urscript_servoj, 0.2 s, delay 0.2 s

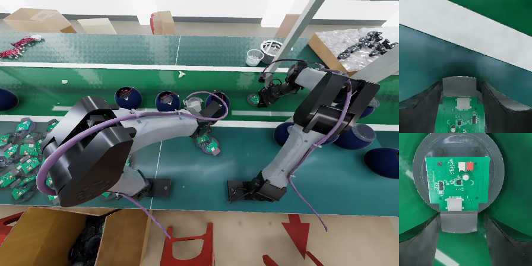R joints -21 135 106 -47 -26 -61, 472 -363 597, 36 34 -87, 68 -73 -1, 51. L joints -46 102 57 -27 -24 -65, 274 3 606, 50 8 -86, 35 -93 12, 48. Camera 35 1 1145, 39 1 -92, 3 -100 0
servoj([-0.3723, 2.3505, 1.8447, -0.8287, -0.4597, -1.0583]) # right
rq_move(104) # right
servoj([-0.8076, 1.7806, 1.0012, -0.4707, -0.4270, -1.1311]) # left
rq_move(114) # left

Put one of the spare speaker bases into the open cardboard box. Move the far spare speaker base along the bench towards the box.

servoj([-0.3720, 2.3402, 1.8395, -0.8315, -0.4552, -1.0453]) # right
rq_move(255) # right
servoj([-0.8081, 1.7884, 1.0010, -0.4712, -0.4299, -1.1319]) # left
rq_move(255) # left
